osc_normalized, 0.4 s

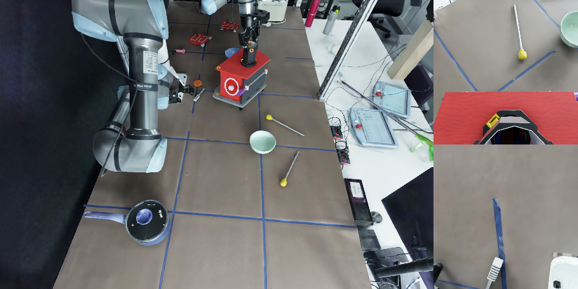R 158 -140 86, 25 46 -85, -97 7 -24, 87. L 506 -35 332, 20 -15 -97, -60 -80 0, 66. Camera 404 -1125 1024, -3 57 -82, 100 7 1

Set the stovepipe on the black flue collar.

[0.000, 0.000, 0.000, 0.000, 0.000, 0.000, -0.99, 0.001, 0.003, -0.032, 0.000, 0.000, 0.000, 0.41]
